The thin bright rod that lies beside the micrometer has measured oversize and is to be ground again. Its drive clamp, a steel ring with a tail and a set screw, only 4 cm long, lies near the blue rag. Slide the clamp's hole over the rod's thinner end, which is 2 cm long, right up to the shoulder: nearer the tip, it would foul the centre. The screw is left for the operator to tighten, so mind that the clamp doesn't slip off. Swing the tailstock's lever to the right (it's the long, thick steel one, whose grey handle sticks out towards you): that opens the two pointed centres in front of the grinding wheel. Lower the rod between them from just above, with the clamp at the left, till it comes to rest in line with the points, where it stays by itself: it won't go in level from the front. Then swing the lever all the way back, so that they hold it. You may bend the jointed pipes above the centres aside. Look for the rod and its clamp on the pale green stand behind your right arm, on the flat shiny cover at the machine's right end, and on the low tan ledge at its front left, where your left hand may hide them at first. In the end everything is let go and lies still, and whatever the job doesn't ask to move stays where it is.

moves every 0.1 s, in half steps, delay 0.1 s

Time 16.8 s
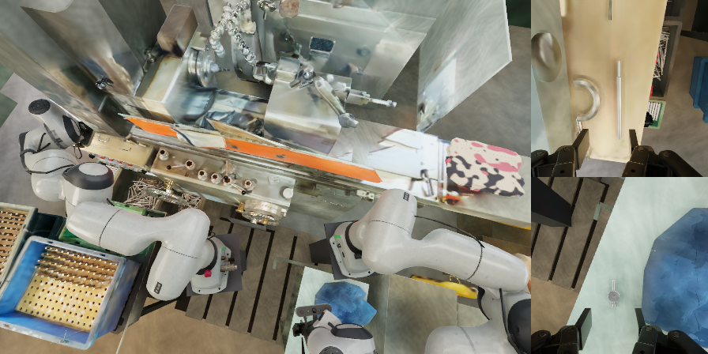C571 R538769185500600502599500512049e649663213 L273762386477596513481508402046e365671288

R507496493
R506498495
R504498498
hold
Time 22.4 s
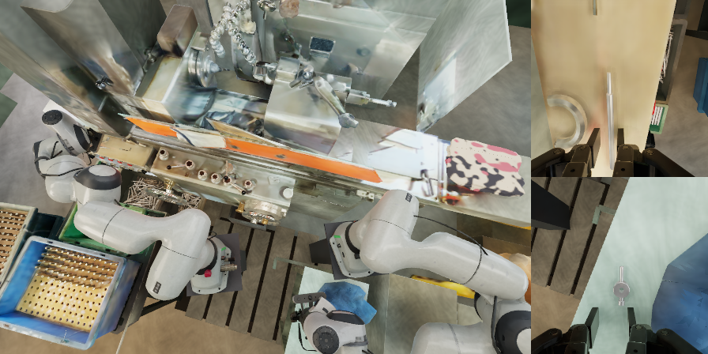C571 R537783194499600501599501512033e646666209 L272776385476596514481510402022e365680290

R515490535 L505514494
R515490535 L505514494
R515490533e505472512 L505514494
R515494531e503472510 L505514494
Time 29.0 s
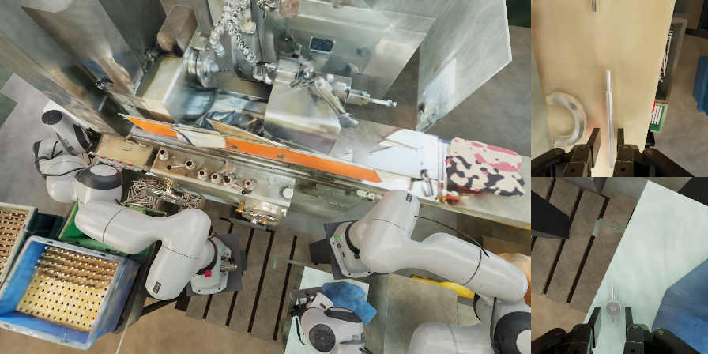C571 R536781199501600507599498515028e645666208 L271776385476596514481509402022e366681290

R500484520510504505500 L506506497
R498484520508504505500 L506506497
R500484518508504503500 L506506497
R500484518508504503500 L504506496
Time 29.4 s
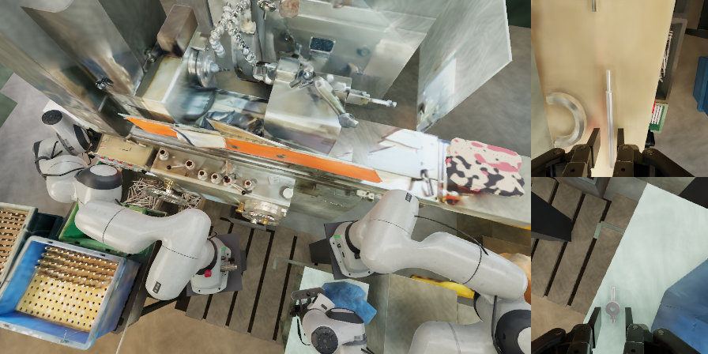C571 R536781199499600509599499515028e647666209 L271776385476596514481509402022e366681290

R503486512506504503500 L506506497
R504486504 L506506497
R506488501 L506506497
R506492501 L506506497
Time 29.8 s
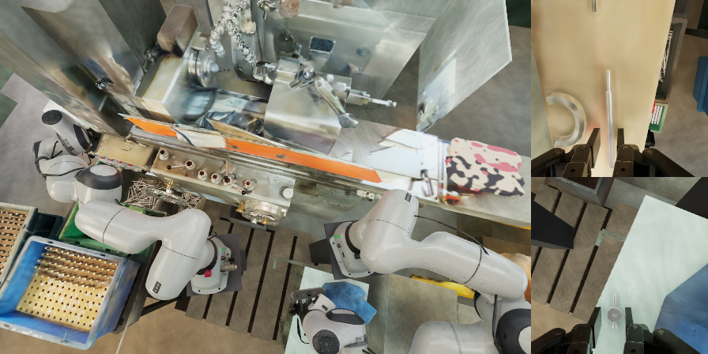C571 R535779201498599513599501514028e647666210 L271776385476596514481509402022e366681290

R506496503 L504506496
R506498505 L506506497
R506500503 L506506497
R506500499 L506506497
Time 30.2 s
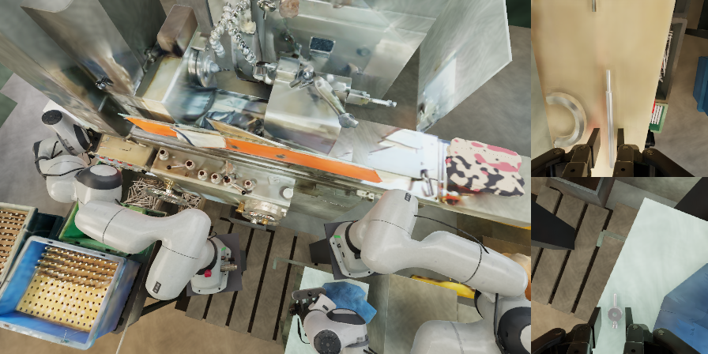C571 R535779202497599513599501513028e648666210 L271776385476596514481509402022e366681290

R506500497 L506506497
R506500497 L506506497
R506500497 L506506497
R504500498 L506506497
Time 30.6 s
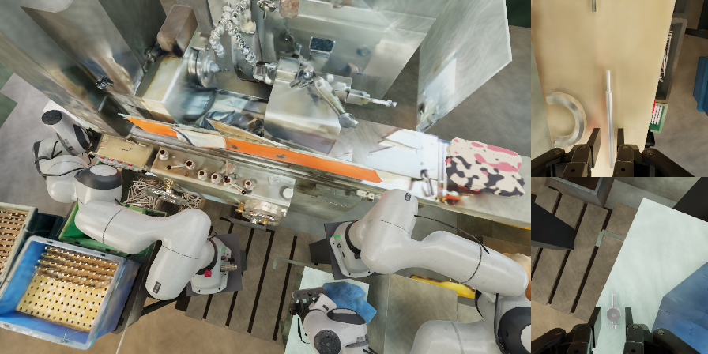C571 R536779201498599513599501513028e648666210 L271776385476596514481509402022e366681290

L506506497
L506506497
L506506497
L504506496
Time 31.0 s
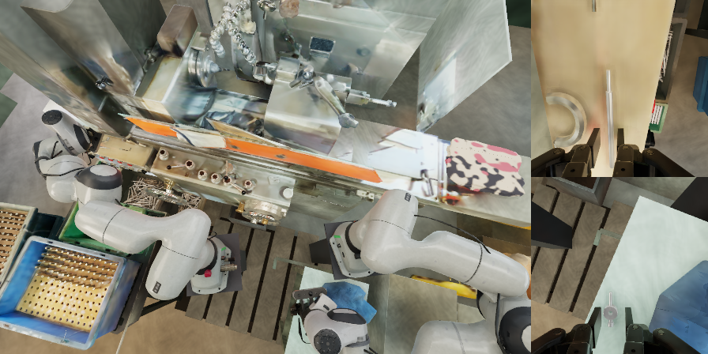C571 R536779201498599512599500513028e647665210 L271776385476596514481509402022e366681290

L506506497
L506506497
L506506497
L504506496
L506506497
R498504500 L506506497
R498506500 L506506497
R496510500 L506506497
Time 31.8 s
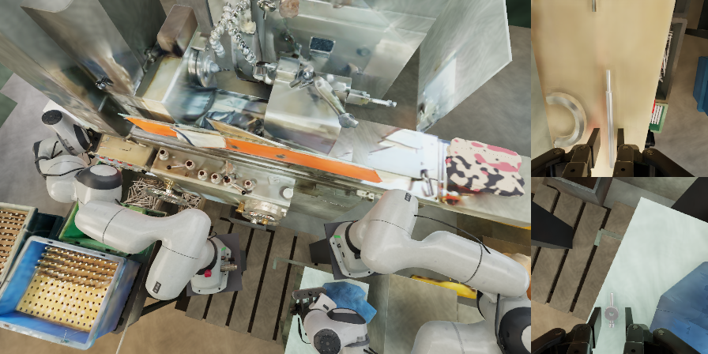C571 R536778202498599512599500513028e647665210 L271776385476596514481509402022e366681290

R496516498 L506506497
R496520498 L504506496
R498522496 L506506497
R499524492 L506506497
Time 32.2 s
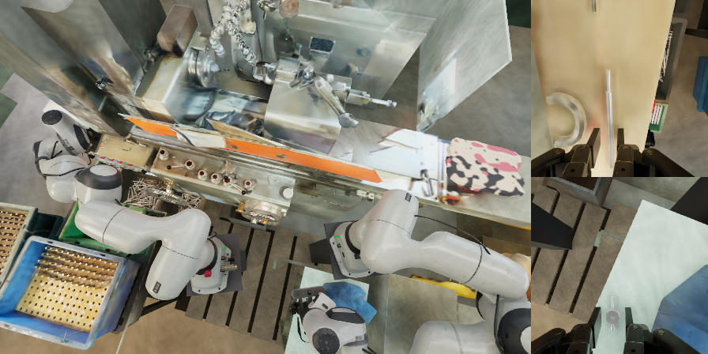C571 R536779203499599513599500513028e647665210 L271776385476596514481509402022e366681290

R499522488 L506506497
R497522486 L506506497
R497522486 L506506497
R495520486 L504506496
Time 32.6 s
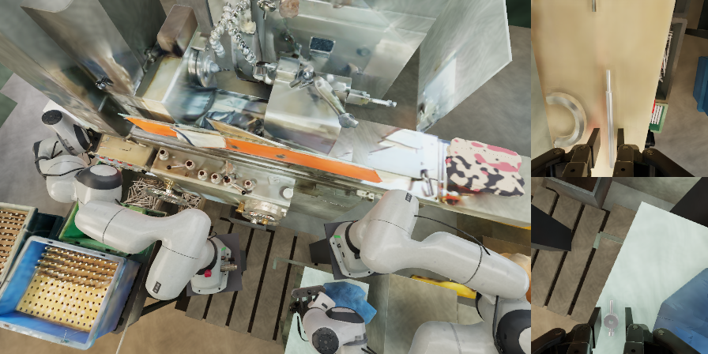C571 R536780203499599514599499513028e646665209 L271776385476596514481509402022e366681290

R495520486 L506506497
R495518486 L504506496
R495516486 L506506497
R495516486 L504506496
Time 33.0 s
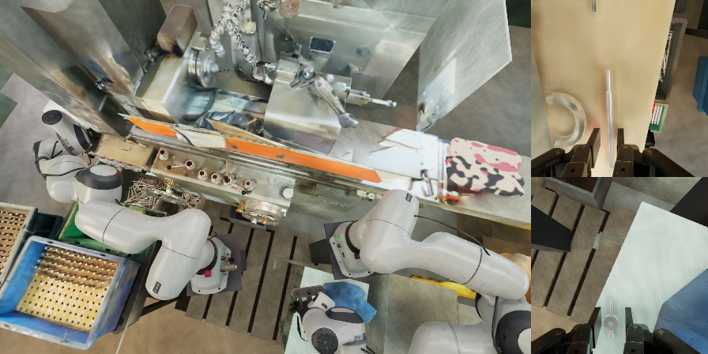C571 R536781203499599514599499513028e646665209 L271776385476596514481509402022e366681290

R497516486 L506506497
R497514488 L506506497
R495510492 L506506497
R492504495 L506506497
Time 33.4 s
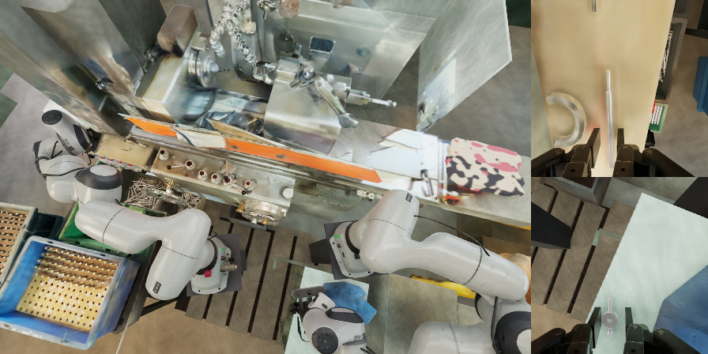C571 R536782202499599512599499513028e646665209 L271776385476596514481509402022e366681290

R492502499 L506506497
R492500501 L506506497
R494500503 L504506496
R494500503 L506506497
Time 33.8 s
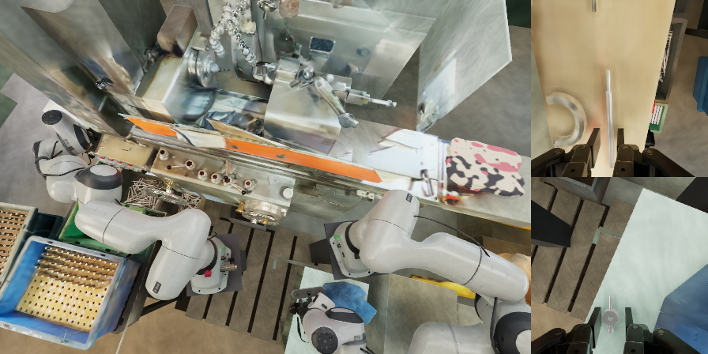C571 R536783201499599512599500513028e646666208 L271776385476596514481509402022e366681290

R496500502 L506506497
L506506497
L506506497
R504500500 L506506497
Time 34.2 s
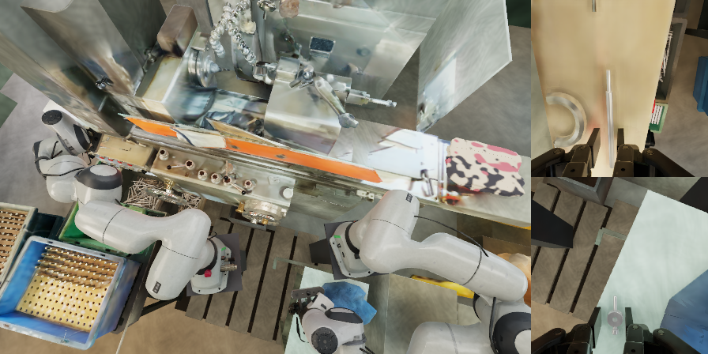C571 R535783201498599512599501513028e646667208 L271776385476596514481509402022e366681290

R506500501 L506506497
R506500501 L506506497
R506500501 L506506497
R506500501500500498472 L506506497498500498479
R506500501500500498472 L504506496498500498479
R506498503500500500474 L506506497498500498479
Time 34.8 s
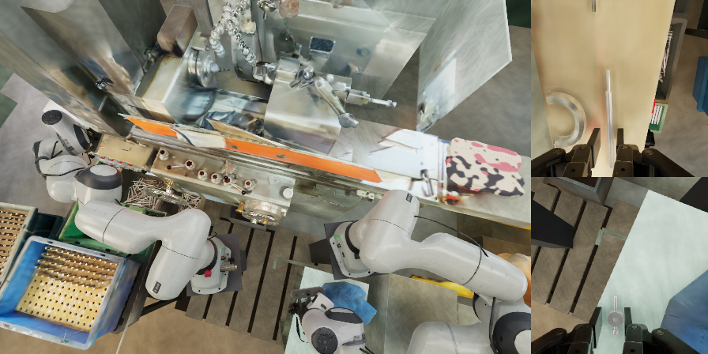C571 R535782201498599512599501513021e646667208 L271776384476596513481509402014e366681290

R506494505500500500484 L506504503500500498494
R504494504500500500484 L508504503500500498495
R504494504500500500484 L508504503500500498495
R504486502 L508498503500500498495
R504480502 L506490501
R504458500 L506470497
R502438498 L509450493
R500410502 L510426479
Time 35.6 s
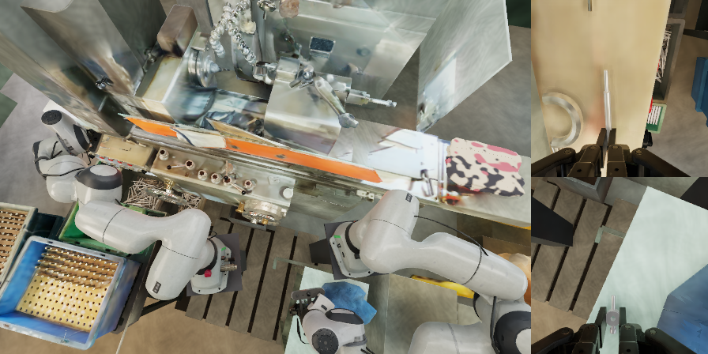C571 R535780199498599511599501514016e647666209 L271776384476596513481509402005e365680289

R499390506 L513402465
R503398510 L515396463
R507416515502506498490 L517400463
R510448519502506496490 L521422472
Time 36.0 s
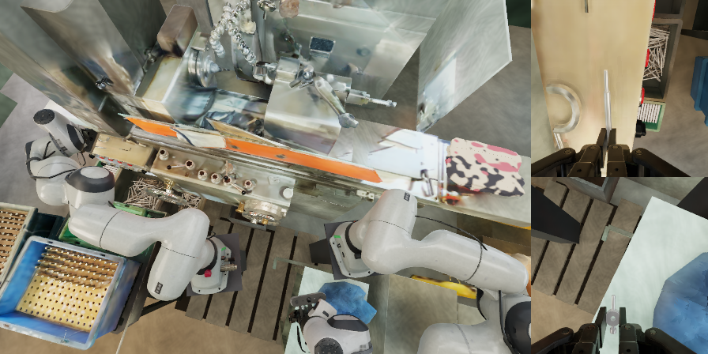C571 R533768197496599510599502516016e648664212 L270770381477596514481509402005e363675286

R512470525504506496490 L524446482
R514484525504508496490 L523462490
R514488525504508496490 L521470494
R514488523504506496490 L516470495
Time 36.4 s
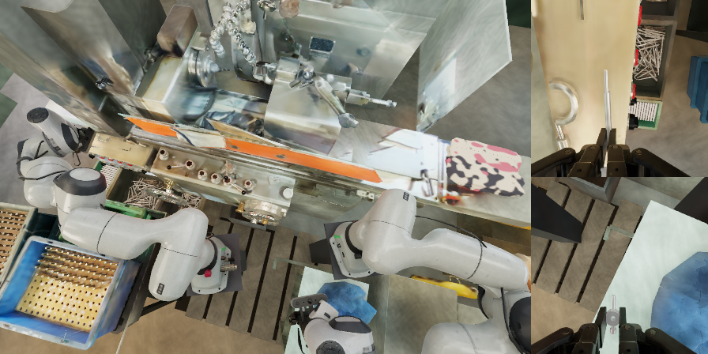C571 R533765197496599510599502516016e649662213 L271765379477596513480509402005e362669282

R512488523504506496490 L512470495
R512490519502506496490 L514478497
R513492509500504496490 L516492499
R512496503 L518506502
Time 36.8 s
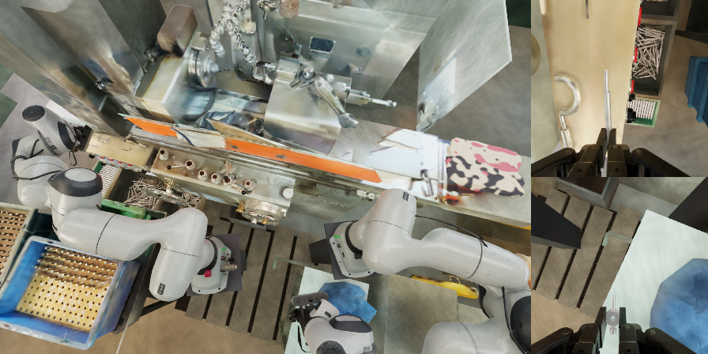C571 R533763200496599513599502514016e649661214 L271760378476596513482509402005e362665281

R506498497e490470501 L514512505
Re492478499 L506512505
R496500496 L498508504
R494500497 L492504503
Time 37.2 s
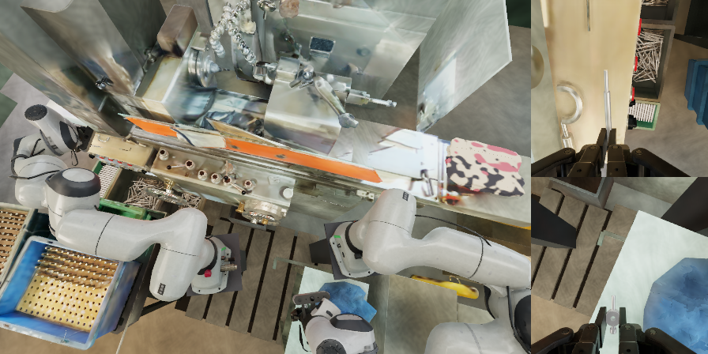C571 R535763200499599512599500513016e649657214 L274761378477597513481508402005e362663280

R494502501 L492502501
R492502501 L492502501
R494502501 L494502503
R494502501 L494504503
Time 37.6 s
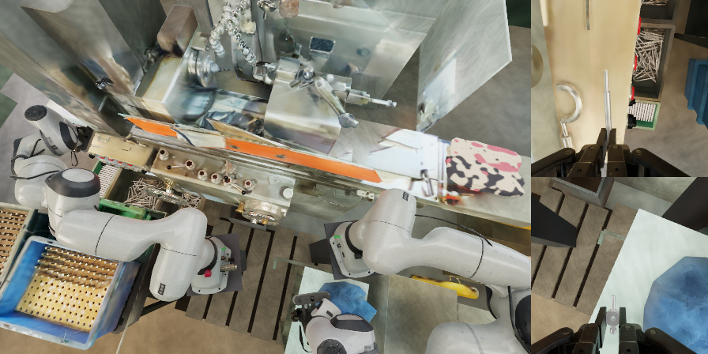C571 R535763199498599512599500513016e648656214 L274761378477596513482509402005e362663280

R494502501 L496504504
R494502501 L496504504
R496502502 L496502504
R496502502 L497500506
R496502502 L499498506
L500498504
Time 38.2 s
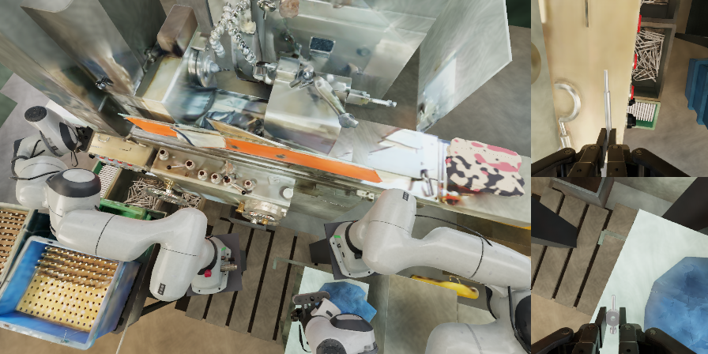C571 R535763200498599512599500513016e648656214 L273762378477596513482509402005e362664280

hold
hold
hold
R496500498
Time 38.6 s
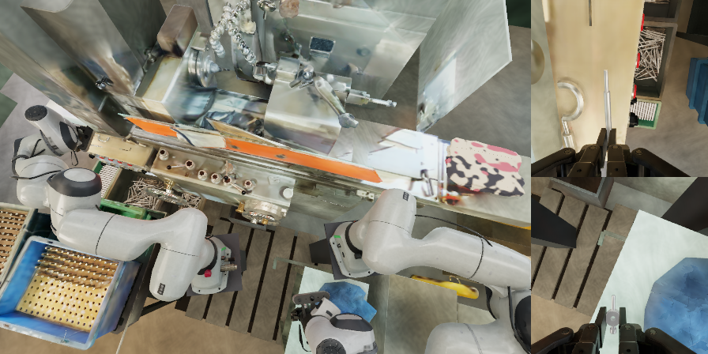C571 R535763200498599512599500513016e648656214 L273761379477596513482509402005e362664281

R496500498
R496500498
R496500498
R496500498
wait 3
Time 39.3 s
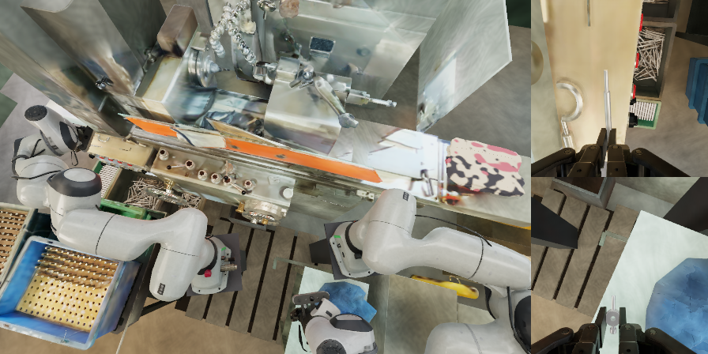C571 R534763200498599512599501513016e648657214 L273761379477596513482509402005e362664281

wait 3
R494488505498502500490 L497494486
R487476511 L492488473502498498495
R472454520496506504490 L484476448504496498495
R461436531494506505490 L480464428506494497495
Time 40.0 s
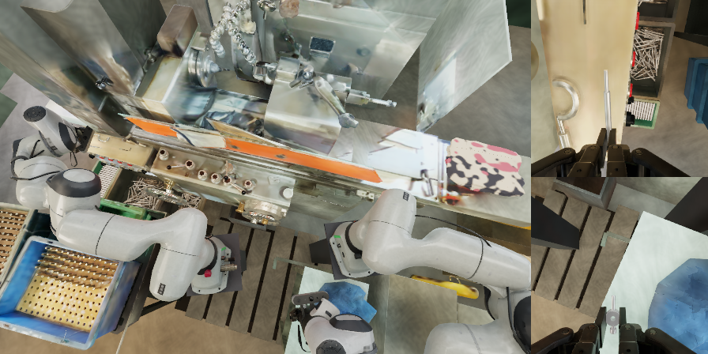C571 R532761200496599512599502513016e648657214 L271761376477596513483509402005e361664278

R459426539493508507490 L483454418506496497495
R460422545493508507490 L490448413508496495495
R462422547494508505490 L495448413508496495495
R462422547494506505490 L501448416508496495495
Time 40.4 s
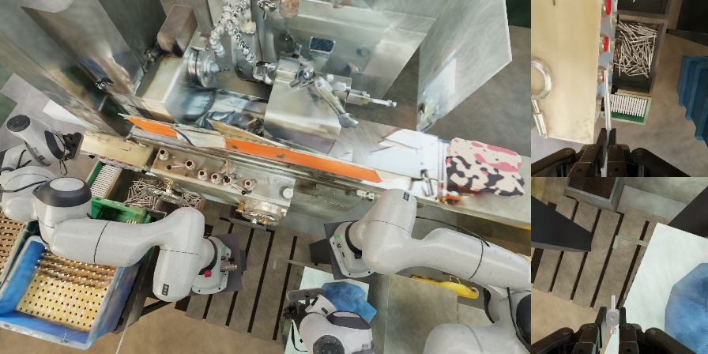C571 R525752203492599510599507509016e647655213 L264757364476596514486511402005e360660271

R474442540496504504490 L513460439507498493495
R472442542496506504490 L523460444509498493495
R470438546495506506490 L529458446509496491495
R462428549495508508490 L529454440509496491495
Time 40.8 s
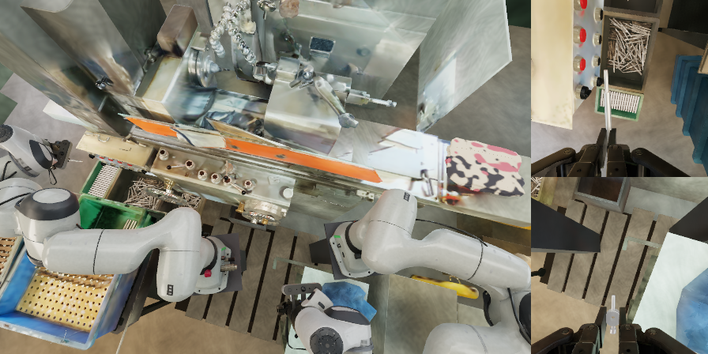C571 R519742207488599508599511506016e646654212 L261751353476596515488513402005e359654262

R474444542496506504490 L530462452509496493495
R472444542496506504490 L538460453509496493495
R470442544496506504490 L550458456509496493495
R464432549495506506490 L558454455509494491495
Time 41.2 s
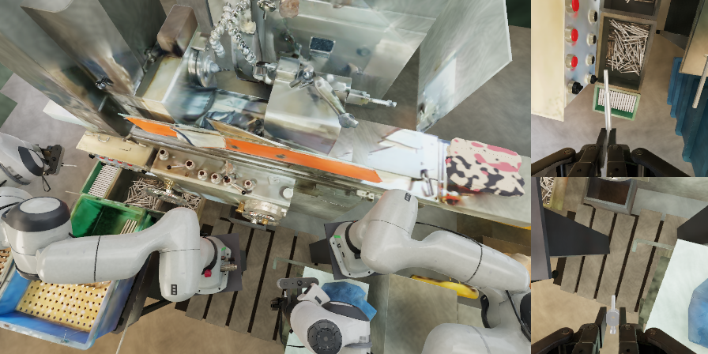C571 R513733212484599507599516502016e644653211 L261746345477596517491515402005e360649255

R474446540496506504490 L553462464507496493495
R466434545494508505490 L576452458509494491495
R459418555493508507490 L598442456509492491495
R459412559493508509490 L614438460511490491495
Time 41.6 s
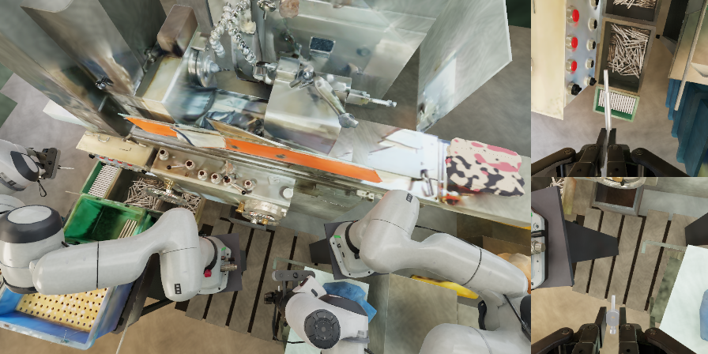C571 R507724217480598505598520498016e641652208 L265740340479596520492518402005e363642248

R463414559491508507490 L622438458509488491495
R471422556491508507490 L626444461505486490495
R482446541496506504490 L605464467503488490495
R490448543496506504490 L603468471503488492495
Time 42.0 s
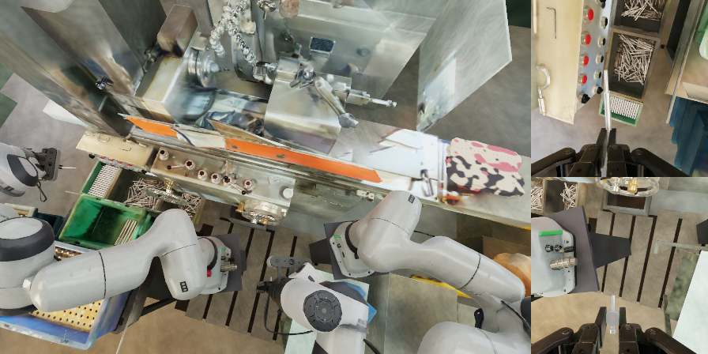C571 R500711225474597502596526493016e638650206 L277730336480595523494523403005e370631240

R494448548496506504490 L603466473505488492495
R495438558494508505490 L611462473507486491495
R498450550494506503490 L595470472505486492495
R501450554494506503490 L595472466503486492495
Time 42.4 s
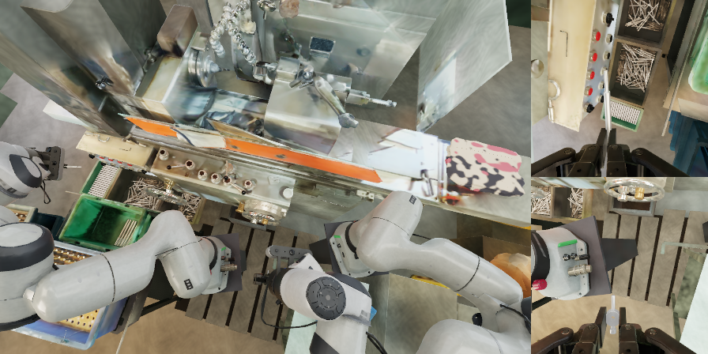C571 R498703231471596501595529490016e636649205 L288724334482595525496525403005e377622235

R507452561494506503490 L597472466503486492495
R508446569494508505490 L605466467505484492495
R511458559494506503490 L589476470503486492495
R515458564494506503490 L589480466503484492495
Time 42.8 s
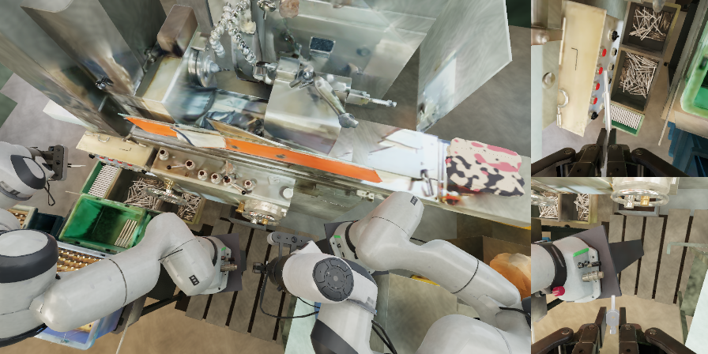C571 R497694238468595500594532486016e634648205 L299716332483595527499528404005e386615231

R516458570494506503490 L593482466503484492495
R517452578492508505490 L601476467505484492495
R516464566492506505490 L585486469503486492495
R518464566492506505490 L585490467503484492495
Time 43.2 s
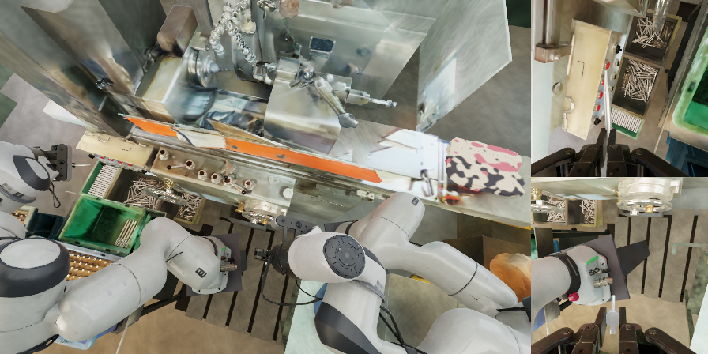C571 R498686246464593499592535483016e633647204 L309709329483594529501530405005e397609227

R520462570492506503490 L589492470503484490495
R521456578492508505490 L601484473503484488495
R519466564492506503490 L588492478503486488495
R517452576490508505490 L607480475507486487495
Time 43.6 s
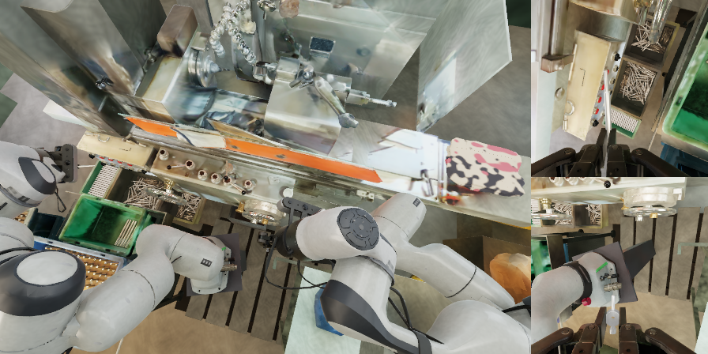C571 R499679254460592497590538479016e631645203 L318704326482594528504530405005e407606222

R518438590489510507490 L629466475511486485495
R523422608487510509490 L653448473514484481495
R524414617485510509490 L663434470516486483495
R528418617483510509490 L665426470517486483495
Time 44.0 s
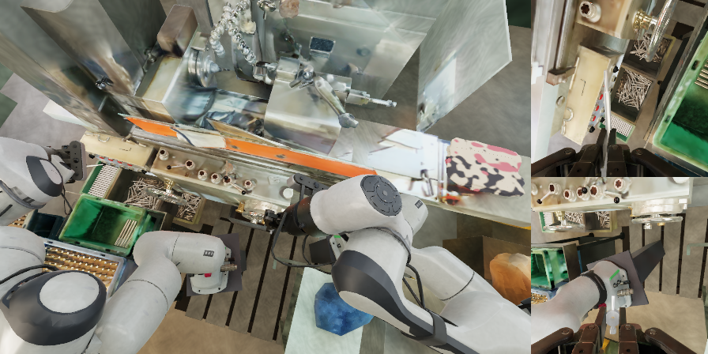C571 R502668267454589497586544474016e628643203 L332697323483595528510530405005e417607213

R530424617479510506490 L667426470517486485495
R531440605480508504490 L653438477515488485495
R532456595480506502490 L638450484513490485495
R531466587480504500490 L625462489511490485495
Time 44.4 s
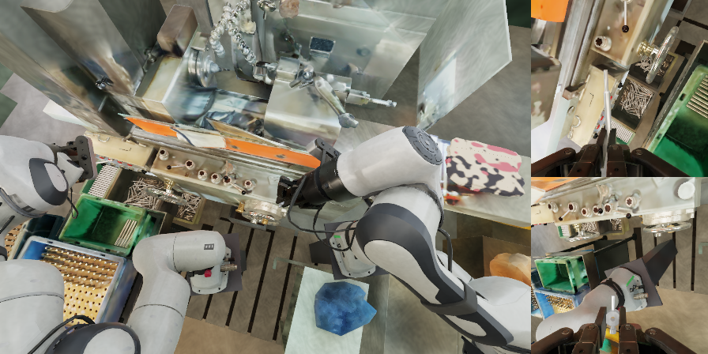C571 R508654282447585496581549467016e623638203 L351682320484593532516535407005e427615197

R522482566484502497490 L601482495509492485495
R527486565484502499490 L598484499507492485495
R534488567484502499490 L602482499508490483495
R544484576484504501490 L608476499508490483495
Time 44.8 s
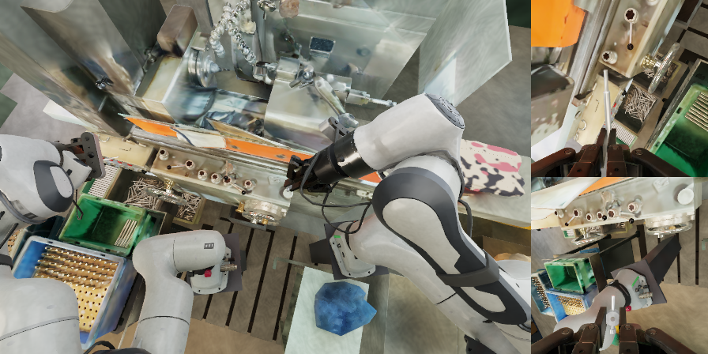C571 R513649290444583493578550463016e621633205 L362674319484592535518538409005e431622189

R534490567484502499490 L595484498505492484495
R538490570484502499490 L595482496505492484495
R542492572484502499490e470438540 L599480495508492483495
R549490581484504501490 L607474495508490483495
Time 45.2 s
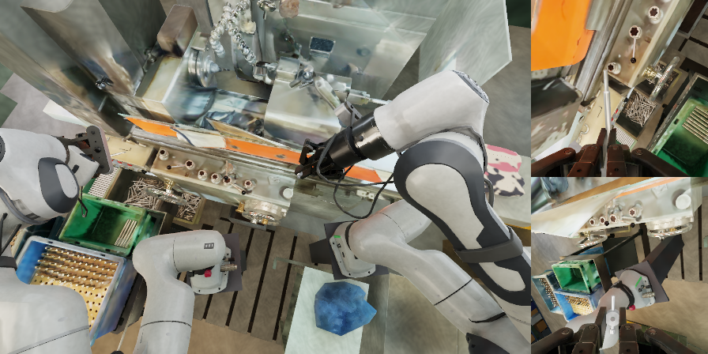C571 R520644297441580491576551459016e620630207 L372667319485592537521539411005e433625186

R538496570484502499490 L593484496506492482495
R542496572484502499490 L595482498506492482495
R544496574484502499490 L598478499506492482495
R551492581484504501490 L606472501506492482495
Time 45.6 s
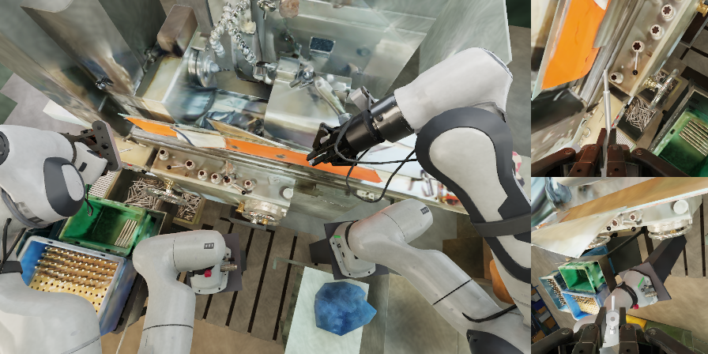C571 R527641305438578490573552456016e619626209 L381660318486591539525541412005e436629183

R540496572484502499490 L592478502505494484495
R542496574484502499490 L592476502506494482495
R542496576484502499490 L594474502506494480495
R549494585484502499490 L604470501504494480495
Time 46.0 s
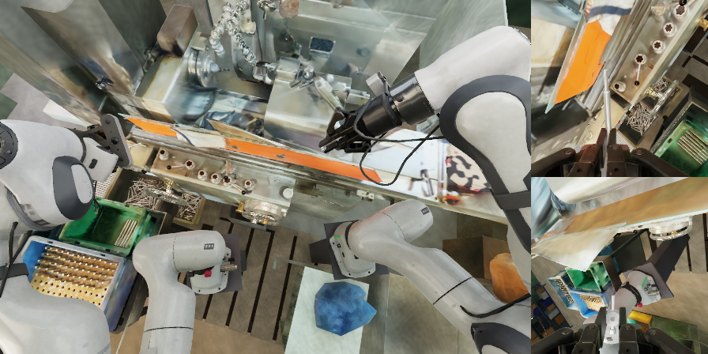C571 R535637312435575488570553452016e618622213 L392654318486590541528543414005e437632181

R538500574484502499490 L588480502504496482495
R536500575484502499490 L592480504504494482495
R532498575484502499490 L596482506504494482495
R535494581484502499490 L606480507502494480495
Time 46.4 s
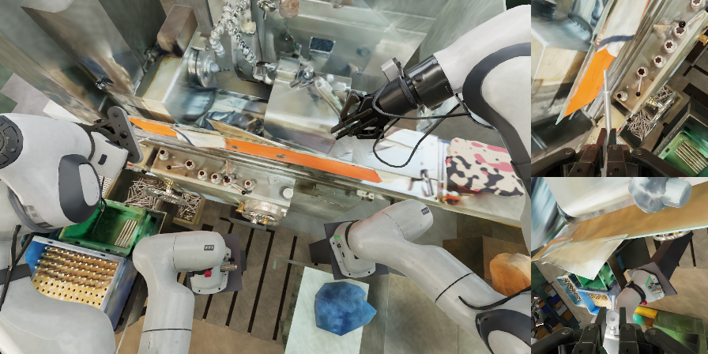C571 R542633320432572487566554448016e618617218 L403646319488589543531545416005e436633180

R526500569484502497490 L588490504502494482495
R516500568484502497490 L590492506502494482495
R504498567484502497490 L596494508502494482495
R498492568484502499490 L607494511502494482495
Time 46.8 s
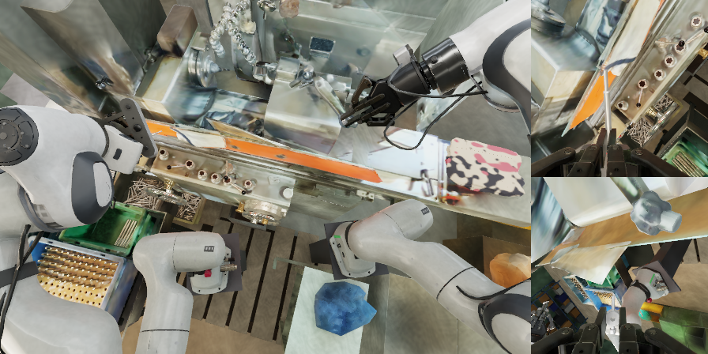C571 R547629326430570486564553445016e617614223 L413641320488589545533546418005e436633180

R493498558484500499490 L588500508500494482495
R475492554484500501490 L589504512500494482495
R459486551482500502490 L593506514500494482495
R447478552482500504490 L605506519500494480495
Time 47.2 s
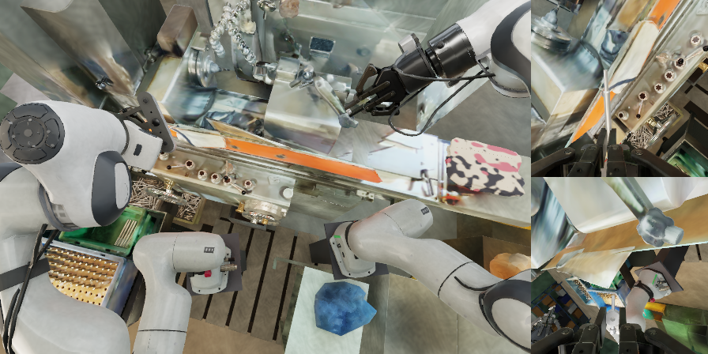C571 R548626331429569486563552443016e616610228 L424638321489588547536548420005e436633180

R452484544482502504490 L587510518498494482495
R440482543480502504490 L588510522498494482495
R428480540478504504490 L592510528498492482495
R416474539478504504490 L606508533498492480495
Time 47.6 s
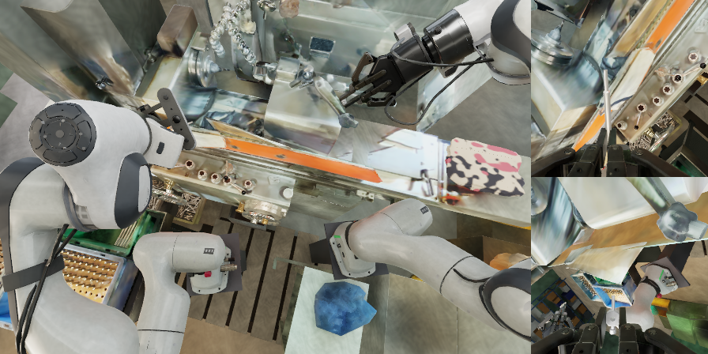C571 R544621334427567484561553441016e614607232 L435636321490587549538549422005e436632181

R424484538480504502490 L589510534498494482495
R414484539482504502490 L591510536498494482495
R404482540482506502490 L593510536498494482495
R392476541482506504490 L603508537498492480495
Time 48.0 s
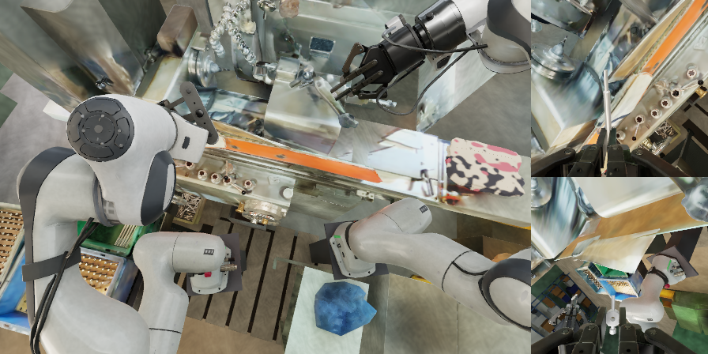C571 R537616335425564481560551438016e613605236 L447634324491586551541549423005e436630182

R406486540484506503490 L588510532496492482495
R404488542482506500490 L590510532496492482495
R404486544482506502490 L591508534496492482495
R394482543482508502490 L601506537498492480495
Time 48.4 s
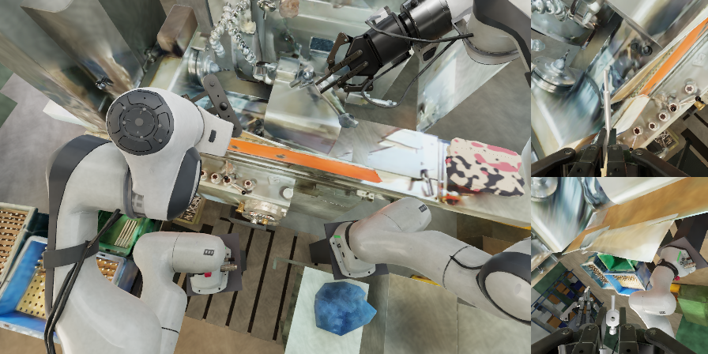C571 R527611336424561480558551436016e611603240 L459632327492585552544550425005e438627185

R408490542484506503490 L585510534496494482495
R410498540484506501490 L587510534496494482495
R412504541484506503490 L589510534496494480495
R412506539484506503490 L593510534496492480495
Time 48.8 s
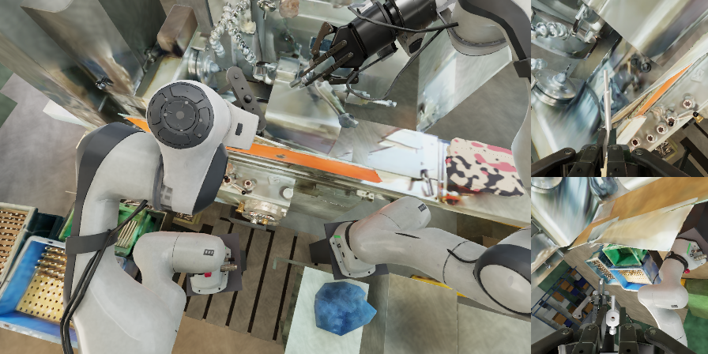C571 R518606337422559479556550434016e609602243 L471630329493584554546551427005e439623188

R422512537484506501490 L578512529496494482495
R425526534484506501490 L568514526494494481495
R427538532486506501490 L556514525494494481495
R435540532486506501490 L544516522494494481495
